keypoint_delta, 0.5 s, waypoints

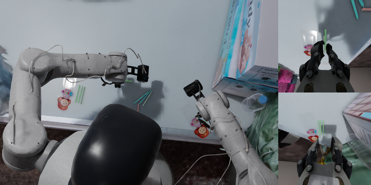R 284 1642 179, 10 99 6, 84 -12 52, 40. L -84 1690 311, 0 100 -1, -6 -1 -100, 6. Camera 1737, 0 99 15, 100 0 0

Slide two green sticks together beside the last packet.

R500500500496501498504499502 L462531525496499508503499496
